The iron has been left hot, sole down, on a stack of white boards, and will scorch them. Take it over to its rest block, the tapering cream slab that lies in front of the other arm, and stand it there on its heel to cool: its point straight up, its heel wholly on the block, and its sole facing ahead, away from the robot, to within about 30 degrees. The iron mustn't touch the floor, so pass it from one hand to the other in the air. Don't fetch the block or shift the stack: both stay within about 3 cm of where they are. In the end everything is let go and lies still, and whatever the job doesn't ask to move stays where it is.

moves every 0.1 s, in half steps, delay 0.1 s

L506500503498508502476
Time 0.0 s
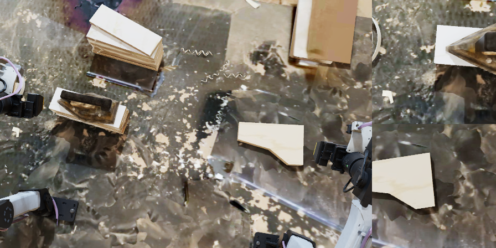C575 R604734295508587548598501483094 L385737332507589544598501483095

L513502507499516506476
L528504515497536512487
L542502520496554519500
L555502522497568524500
L560504520495576527500
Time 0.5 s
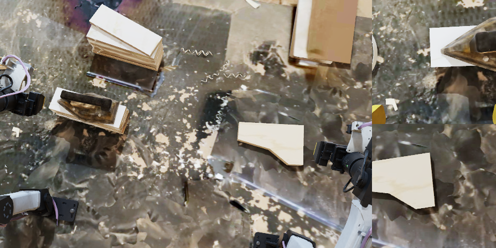C575 R604734295508587548598501483094 L389739335509591541594506466071

L562508514495580529500
L560510512495582529500
L561514508493582527500
L561514506493584527500
L564518501493584525500
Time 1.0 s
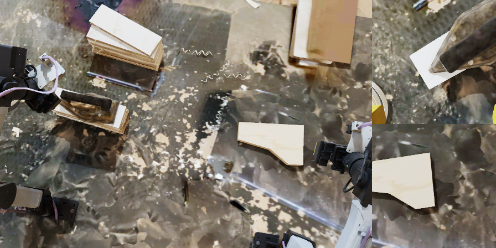C575 R604734295508587548598501483094 L402741340513594533564517425071

L564520497493584525500
L566524493493584525500
L566526493492584523500
L563532489490582521500
L557536486488578521500
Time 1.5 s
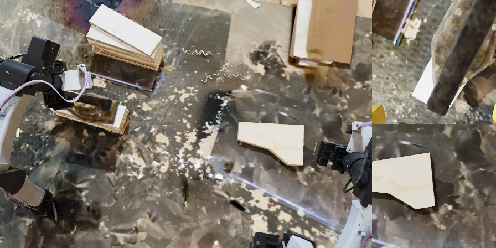C575 R604734295508587548598501483094 L416746342514596522516520403071

L541536484488560517500
L526532483487544513500
L509518485491526509500
L501508488492514505500
L499504488492508505500
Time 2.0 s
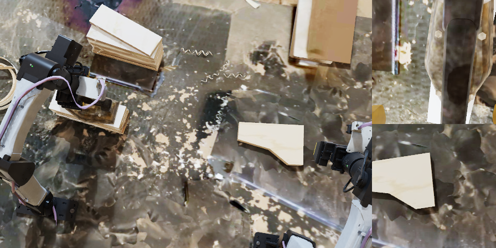C575 R604734295508587548598501483094 L423752342513598515484516403071

L501504488492506503500
L501504488492504503500
L501502488492504503500
L501502488494502503500
L501502492
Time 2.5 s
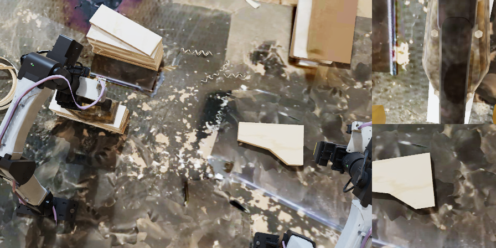C575 R604734295508587548598501483094 L423752341512599513482514403071

L499502494
hold
hold
hold
hold
